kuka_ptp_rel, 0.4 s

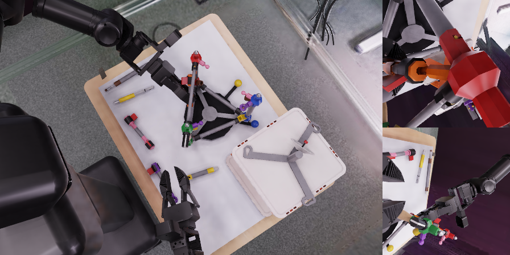R joints -31 -84 78 -129 -24 -23 7, 276 -83 213, 30 92 -25, 92 -21 32, 27. L joints -65 65 -93 -102 113 19 -17, 448 97 145, 31 -87 -39, -39 -49 78, 19. Camera 270 -193 1102, 13 21 -97, 85 -53 0

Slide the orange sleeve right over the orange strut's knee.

R: GRIP(28.5)
L: PTP_REL {A1 -2.63, A2 -2.73, A3 0.02, A4 4.09, A5 0.29, A6 5.72, A7 -1.32}
L: GRIP(0.0)
